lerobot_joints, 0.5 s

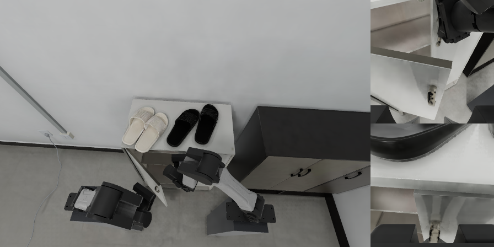R joints 67 142 49 42 52 43, 251 -32 -109, 87 6 -48, 7 -100 1, 11. L joints -102 129 16 47 -52 -61, 64 109 -88, 72 -40 -57, -49 -87 0, 37. Camera -112 -47 908, 52 1 -85, 5 -100 2
{"right_j1.pos": 67.4, "right_j2.pos": 141.6, "right_j3.pos": 48.7, "right_j4.pos": 42.1, "right_j5.pos": 51.6, "right_j6.pos": 43.4, "right_grip.pos": 15, "left_j1.pos": -101.8, "left_j2.pos": 128.7, "left_j3.pos": 15.5, "left_j4.pos": 46.6, "left_j5.pos": -51.9, "left_j6.pos": -60.5, "left_grip.pos": 50}

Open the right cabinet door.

{"right_j1.pos": 84.9, "right_j2.pos": 137.2, "right_j3.pos": 25.7, "right_j4.pos": 55.7, "right_j5.pos": 49.1, "right_j6.pos": 47.1, "right_grip.pos": 0, "left_j1.pos": -101.8, "left_j2.pos": 128.6, "left_j3.pos": 15.5, "left_j4.pos": 46.9, "left_j5.pos": -51.9, "left_j6.pos": -60.6, "left_grip.pos": 51}
